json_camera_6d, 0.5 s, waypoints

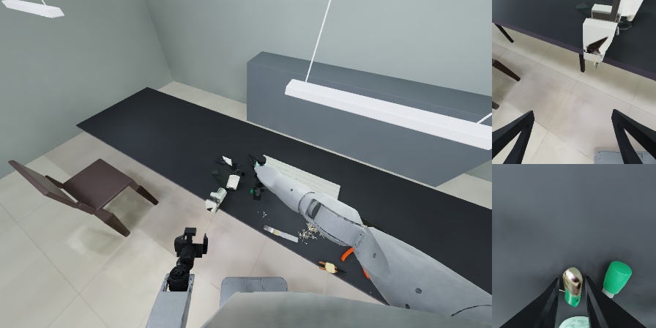R 81 171 1001, 0 61 80, -98 -17 13, 28. L -237 334 725, -7 -24 97, 99 9 10, 89. Base. Camera 916, 0 -60 -80
{"right": {"position": [0.081, 0.171, 1.001], "rotation": [-0.210, 0.777, -0.593, -0.978, -0.168, 0.127], "gripper": 0.028}, "left": {"position": [-0.237, 0.334, 0.725], "rotation": [0.110, -0.965, -0.236, 0.991, 0.090, 0.096], "gripper": 0.089}, "base": [0.000, 0.000, 0.000]}

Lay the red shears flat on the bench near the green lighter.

{"right": {"position": [0.075, 0.161, 0.985], "rotation": [-0.216, 0.774, -0.595, -0.976, -0.172, 0.131], "gripper": 0.030}, "left": {"position": [-0.237, 0.334, 0.725], "rotation": [0.108, -0.965, -0.237, 0.992, 0.088, 0.094], "gripper": 0.089}, "base": [0.000, 0.000, 0.000]}
